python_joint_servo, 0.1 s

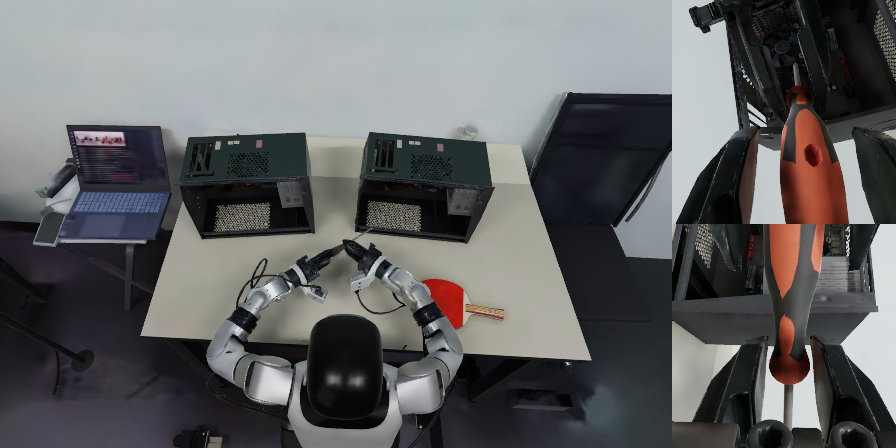R joints -45 -33 30 12 -40 -23 6, 378 8 167, 60 80 -2, 2 1 100, 20. L joints -32 49 -25 -2 55 -24 4, 347 43 166, 64 -77 -1, 24 21 -95, 44. Camera -165 13 1047, 57 2 -82, 6 -100 1
right.servo_j([-0.780, -0.584, 0.529, 0.209, -0.696, -0.394, 0.097])
right.gripper.move(0.020)
left.servo_j([-0.559, 0.861, -0.444, -0.042, 0.958, -0.420, 0.063])
left.gripper.move(0.044)

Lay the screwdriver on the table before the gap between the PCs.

right.gripper.move(0.000)
left.servo_j([-0.571, 0.848, -0.455, -0.035, 0.968, -0.417, 0.059])
left.gripper.move(0.045)
